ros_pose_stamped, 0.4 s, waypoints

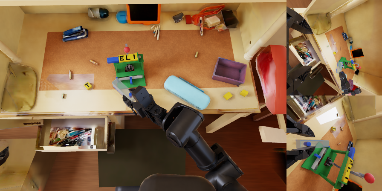R 466 116 80, 59 58 -57, 71 -71 1, 30. L 264 545 221, 69 -42 -59, -52 -86 0, 94. Camera 150 58 974, 33 -1 -94, -2 -100 0
right_pose: {position: {x: 0.4657, y: 0.1162, z: 0.0801}, orientation: {x: -0.818, y: -0.342, z: -0.430, w: 0.172}}
right_gripper: {position: 0.0296}
left_pose: {position: {x: 0.2640, y: 0.5447, z: 0.2206}, orientation: {x: 0.859, y: -0.238, z: 0.437, w: 0.123}}
left_gripper: {position: 0.0944}

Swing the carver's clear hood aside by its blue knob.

right_pose: {position: {x: 0.4460, y: 0.1873, z: 0.0799}, orientation: {x: -0.857, y: -0.233, z: -0.444, w: 0.122}}
right_gripper: {position: 0.0284}
